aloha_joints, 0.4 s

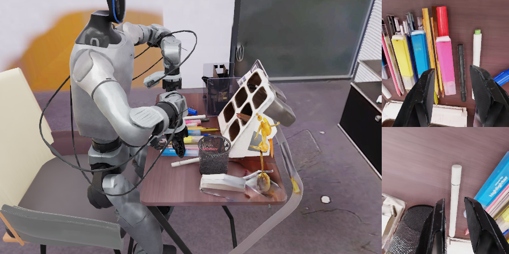R joints -56 -51 65 -19 -42 -45 72, 201 -93 50, 10 5 -99, -38 92 0, 19. L joints -43 73 -47 -41 17 -21 -83, 155 115 87, -2 -14 -99, -11 98 -13, 34. Camera 295 -835 654, -7 82 -57, 100 8 -1
[-0.743, 1.272, -0.821, -0.722, 0.304, -0.362, -1.453, 0.41, -0.972, -0.893, 1.126, -0.327, -0.729, -0.788, 1.265, 0.23]

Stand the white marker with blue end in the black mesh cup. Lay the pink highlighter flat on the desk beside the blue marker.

[-0.750, 1.280, -0.813, -0.720, 0.305, -0.365, -1.443, 0.40, -0.977, -0.890, 1.116, -0.329, -0.731, -0.773, 1.269, 0.23]
